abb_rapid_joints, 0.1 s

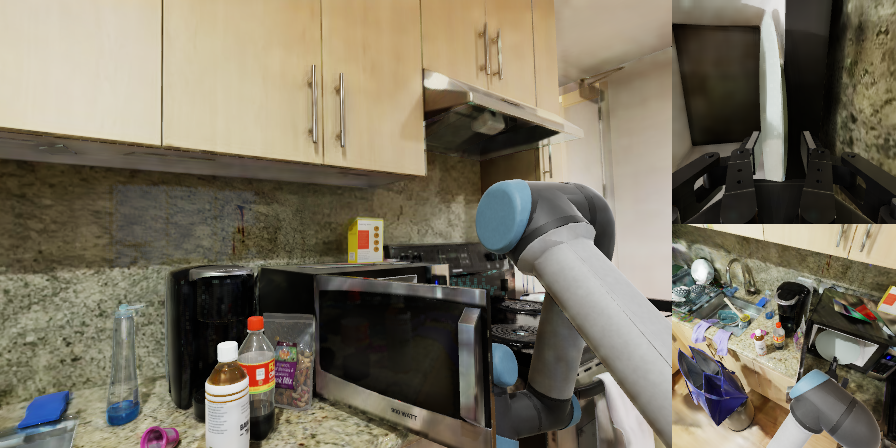R joints -226 -47 121 -242 -67 85, 612 -297 -2, 90 -37 -20, -19 8 -98, 36. Camera 308 526 296, 48 -88 5, -88 -48 -2
MoveAbsJ [-225.6,-46.8,121.3,-241.7,-67.4,84.9], vmax, fine, tool0;
g_MoveTo 35.7;

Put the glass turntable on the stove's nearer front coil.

MoveAbsJ [-225.7,-46.3,121.2,-242.0,-67.3,85.1], vmax, fine, tool0;
g_MoveTo 35.6;
